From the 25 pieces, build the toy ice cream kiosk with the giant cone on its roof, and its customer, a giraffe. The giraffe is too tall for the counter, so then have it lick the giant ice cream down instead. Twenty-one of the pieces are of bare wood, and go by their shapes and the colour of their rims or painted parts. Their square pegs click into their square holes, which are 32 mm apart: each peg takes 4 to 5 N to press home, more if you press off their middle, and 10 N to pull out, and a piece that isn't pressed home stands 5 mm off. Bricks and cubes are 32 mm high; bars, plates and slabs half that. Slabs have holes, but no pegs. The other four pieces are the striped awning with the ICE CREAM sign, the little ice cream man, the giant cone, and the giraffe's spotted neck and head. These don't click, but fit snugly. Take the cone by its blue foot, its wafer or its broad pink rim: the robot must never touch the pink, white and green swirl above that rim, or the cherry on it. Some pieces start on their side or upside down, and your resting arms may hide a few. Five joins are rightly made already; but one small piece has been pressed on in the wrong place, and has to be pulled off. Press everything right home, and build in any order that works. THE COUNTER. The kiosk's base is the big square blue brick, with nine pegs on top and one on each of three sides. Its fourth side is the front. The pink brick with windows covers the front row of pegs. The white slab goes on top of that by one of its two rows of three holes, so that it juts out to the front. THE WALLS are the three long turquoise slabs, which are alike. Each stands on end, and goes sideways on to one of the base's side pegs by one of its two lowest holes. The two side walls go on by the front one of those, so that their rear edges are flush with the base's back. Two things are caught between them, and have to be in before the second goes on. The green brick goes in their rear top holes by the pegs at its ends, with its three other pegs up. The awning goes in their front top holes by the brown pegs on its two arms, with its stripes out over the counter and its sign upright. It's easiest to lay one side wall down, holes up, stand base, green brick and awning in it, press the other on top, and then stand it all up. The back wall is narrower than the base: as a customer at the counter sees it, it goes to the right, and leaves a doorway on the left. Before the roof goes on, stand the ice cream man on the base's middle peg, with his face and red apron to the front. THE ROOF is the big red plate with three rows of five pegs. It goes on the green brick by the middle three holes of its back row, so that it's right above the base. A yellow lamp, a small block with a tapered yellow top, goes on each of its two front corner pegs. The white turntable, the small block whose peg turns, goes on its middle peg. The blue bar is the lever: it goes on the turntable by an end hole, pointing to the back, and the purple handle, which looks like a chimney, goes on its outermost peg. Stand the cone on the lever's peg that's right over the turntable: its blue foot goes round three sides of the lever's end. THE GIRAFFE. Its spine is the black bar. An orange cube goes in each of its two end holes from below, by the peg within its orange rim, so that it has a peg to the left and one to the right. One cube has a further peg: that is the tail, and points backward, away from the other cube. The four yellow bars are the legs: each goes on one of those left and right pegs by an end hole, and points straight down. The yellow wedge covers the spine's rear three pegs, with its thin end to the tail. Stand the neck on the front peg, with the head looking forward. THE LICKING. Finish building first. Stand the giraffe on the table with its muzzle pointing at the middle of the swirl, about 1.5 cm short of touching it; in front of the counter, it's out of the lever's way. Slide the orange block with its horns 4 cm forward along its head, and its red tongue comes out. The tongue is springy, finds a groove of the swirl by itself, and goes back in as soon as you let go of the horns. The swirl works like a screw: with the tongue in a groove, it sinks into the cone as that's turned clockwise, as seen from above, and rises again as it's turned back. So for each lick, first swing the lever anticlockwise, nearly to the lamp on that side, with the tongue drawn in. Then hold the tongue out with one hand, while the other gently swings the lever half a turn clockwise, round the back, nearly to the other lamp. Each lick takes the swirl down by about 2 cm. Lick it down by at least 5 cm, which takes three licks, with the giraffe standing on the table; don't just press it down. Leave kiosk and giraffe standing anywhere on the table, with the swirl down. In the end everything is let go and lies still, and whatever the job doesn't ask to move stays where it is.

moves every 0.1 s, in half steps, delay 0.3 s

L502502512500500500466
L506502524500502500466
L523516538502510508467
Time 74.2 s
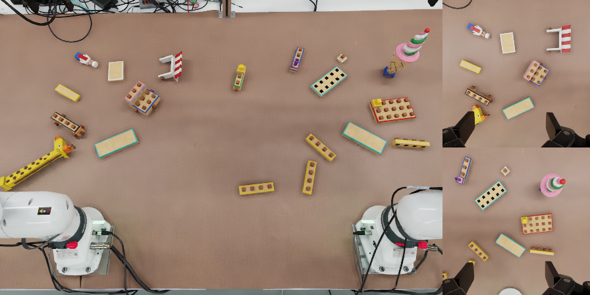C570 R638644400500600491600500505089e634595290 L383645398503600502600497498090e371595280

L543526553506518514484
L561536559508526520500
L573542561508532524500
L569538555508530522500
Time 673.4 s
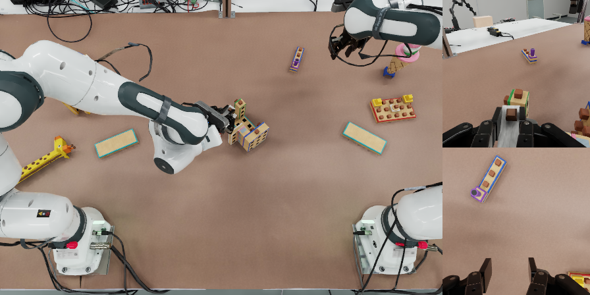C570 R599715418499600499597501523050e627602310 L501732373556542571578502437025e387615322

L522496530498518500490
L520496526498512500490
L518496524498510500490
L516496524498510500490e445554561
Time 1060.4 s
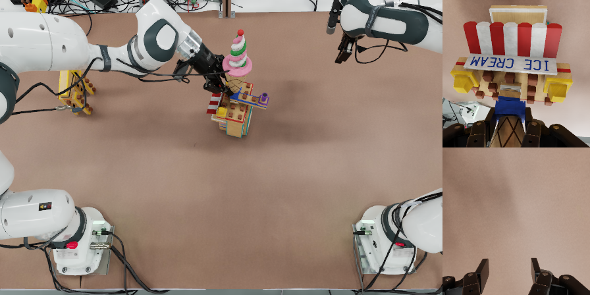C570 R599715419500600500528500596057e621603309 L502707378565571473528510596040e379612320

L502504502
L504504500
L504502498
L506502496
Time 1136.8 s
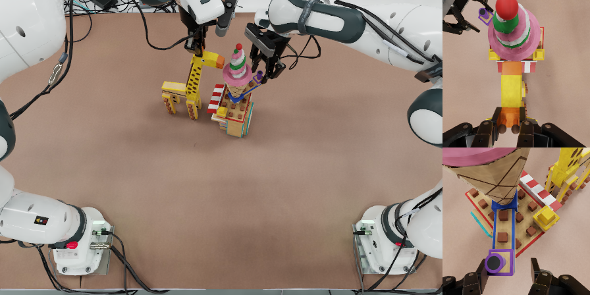C570 R523712394472591470439507579056e603613317 L477665384500600500474500403026e389604303

R466520519498472504500
R468520517498472504500
R468518515498474504500
R468518515496474504500
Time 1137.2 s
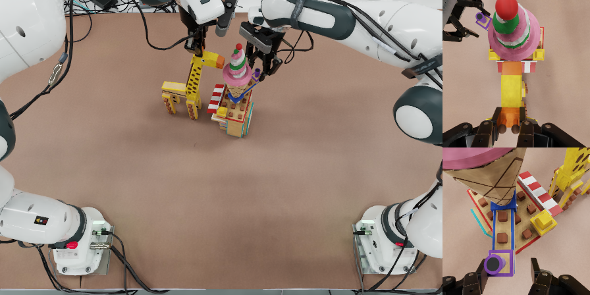C570 R521712396477591467431509572056e600617321 L477665384500600500474500403026e389604303

R468518513496474502500
R468520513496474502500
R468520513498474504500
R468518511498474504500
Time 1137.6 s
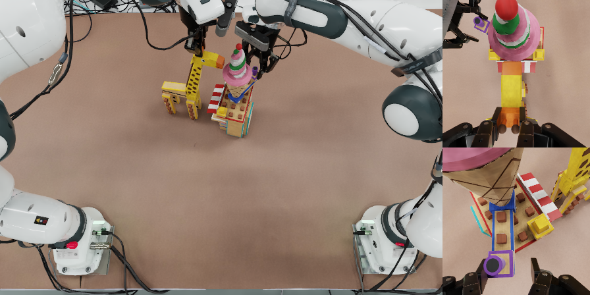C570 R518711397480591465425509566056e597622324 L477665384500600500474500403026e389604303

R470516510498476504500
R470514510496476504500
R470514508496478504500
R472516508496478504500
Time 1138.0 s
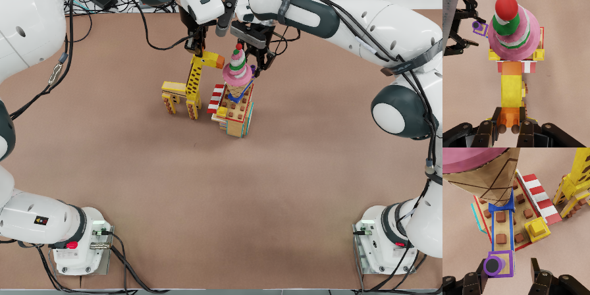C570 R516711398484592463420510560056e595627327 L477665384500600500474500403026e389604303

R474518508498480506500
R474520506498482506500
R478518502496484506500
R480518500496484504500
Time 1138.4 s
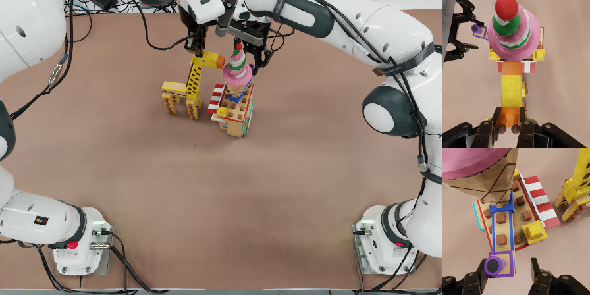C570 R515710399487591462417511555056e593631329 L477665384500600500474500403026e389604303

R486518498496490506500
R490520498498494506500
R494520494498500506500
R498520490498506506500
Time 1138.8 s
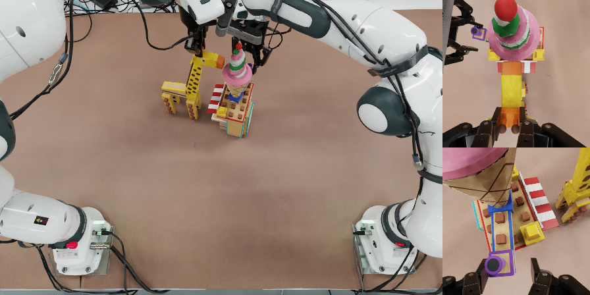C570 R514710400488591461416511553056e592633331 L477665384500600500474500403026e389604303

R496518486498504506500
R492514482496502506500
R488510480496500506500
R484510482496500506500
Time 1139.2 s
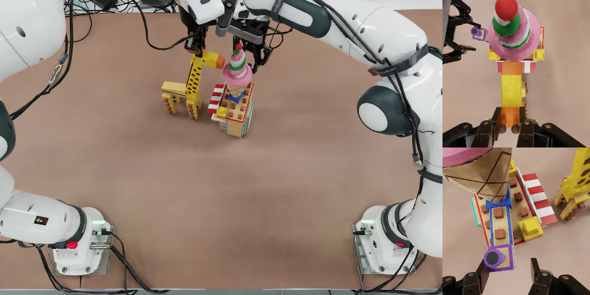C570 R515711402487592463417510555056e593633331 L477665384500600500474500403026e389604303

R484512484496500506500
R482512484496498506500
R482512484496498506500
R482512484496498506500
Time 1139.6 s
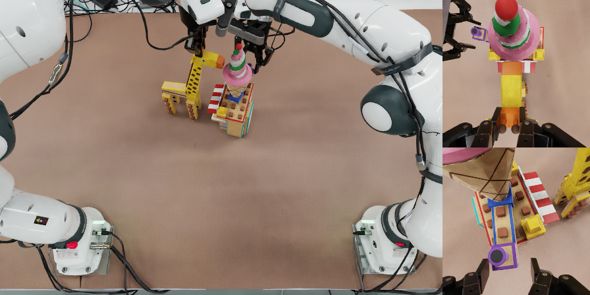C570 R516711401487592463417511555056e593631330 L477665384500600500474500403026e389604303

R482506484496498506500 L510500498
R482498484496498506500 L518500494
R482498484496498506500 L532500493
R482500482496498506500 L544502491
R482506482496498506500 L548502493
R482508482494498506500 L548502497
R484510480494500506500 L538502501
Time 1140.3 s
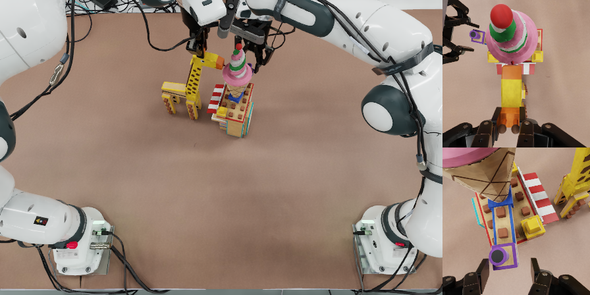C570 R516710401486592463417510555056e594631330 L480665382500600500473500404026e390604303

R486510480494502506500 L528502504
R490510478494506506500 L518502506
R492508478496510508500 L512502508
R496508476496514508500 L508502508
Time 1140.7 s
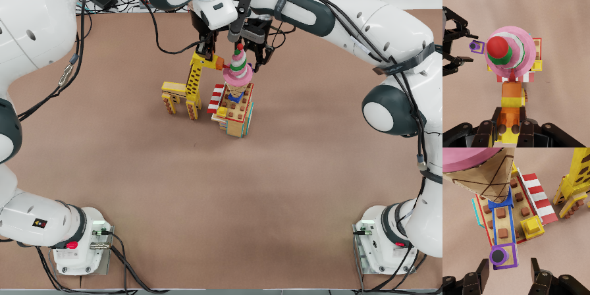C570 R516710401486592463418510556056e594630330 L485665380500600501473501404026e392605304

R500506472496516510500 L508502508
R503506468496520510500 L508502506
R505506466496520510500 L508502506
R507506464496522508500 L508502506
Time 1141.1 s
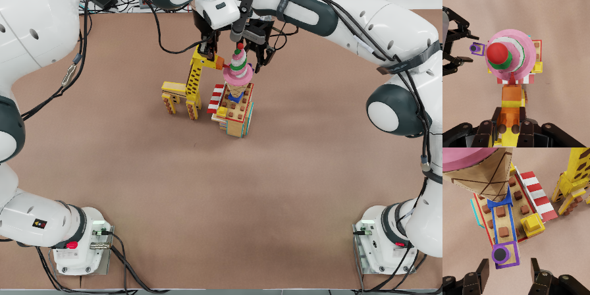C570 R517710401484592465421510561056e596627328 L486665380500600500473500404026e392606305

R509506464496524508500 L508502506
R509506464496524508500 L508502506
R511506466496526508500 L508502506
R511508464498526508500 L506500504
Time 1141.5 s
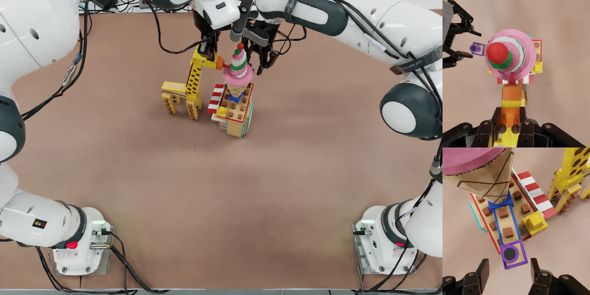C570 R519709399479592467428509569056e599621324 L486665380500600500473500404026e393606306

R509508464498528508500 L504500502
R509508462498528508500
R509506460498528508500
R509506460500530508500
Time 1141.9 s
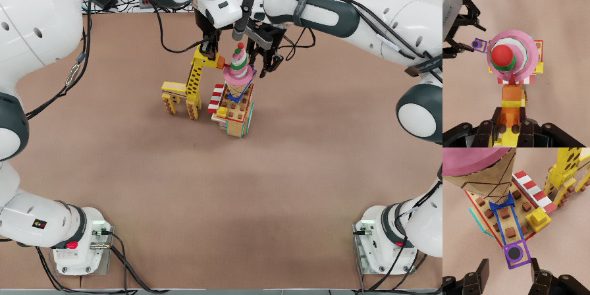C570 R522709397474592470438508578056e603615319 L487666381500600500474500403026e393607307

R509506458500530508500
R509506456500532508500
R507506454500532506500
R507504454500534506500
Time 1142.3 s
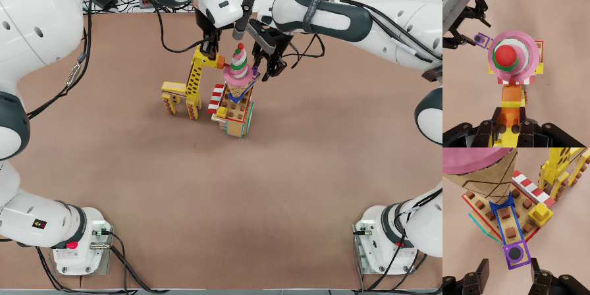C570 R525709394469592475450506586056e607609313 L487666381500600500474500403026e393607307

R505504452502534506500
R505504452502534508500
R505504450502536508500
R505504448502538506500
